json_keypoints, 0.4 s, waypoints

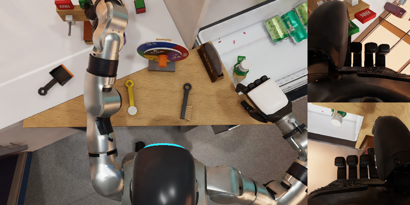R 244 -257 78, 16 57 -81, 73 48 49, 35, tips -65 75 187, -70 128 192, -56 85 122, -74 95 116, -93 101 109. L 482 209 237, 17 41 -90, -98 4 -17, 9, tips -24 -81 191, -25 -111 195, -29 -83 134, -49 -87 131, -70 -93 128. Camera 81 27 878, 18 0 -98, -1 -100 0
{"right": {"points": [224.1, -325.6, 174.5, 223.4, -270.7, 64.3, 263.8, -244.1, 91.1], "thumb": [-64.7, 74.6, 186.7], "index": [-69.8, 127.9, 192.0], "middle": [-55.9, 85.2, 121.9], "ring": [-74.2, 94.6, 116.5], "little": [-92.6, 101.3, 108.6]}, "left": {"points": [461.2, 159.7, 344.5, 468.0, 209.6, 234.6, 496.2, 208.4, 239.5], "thumb": [-23.8, -81.0, 191.2], "index": [-25.0, -111.4, 195.4], "middle": [-29.1, -83.2, 134.3], "ring": [-49.1, -87.5, 130.7], "little": [-70.0, -93.0, 128.3]}}

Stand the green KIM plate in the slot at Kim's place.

{"right": {"points": [224.1, -325.5, 174.3, 223.1, -270.8, 63.9, 264.0, -243.9, 91.1], "thumb": [-64.7, 74.7, 186.6], "index": [-69.8, 127.6, 191.9]}, "left": {"points": [461.4, 160.8, 340.8, 472.3, 210.0, 231.4, 492.0, 209.1, 234.8], "thumb": [-23.8, -80.7, 191.3], "index": [-25.1, -112.3, 196.0]}}
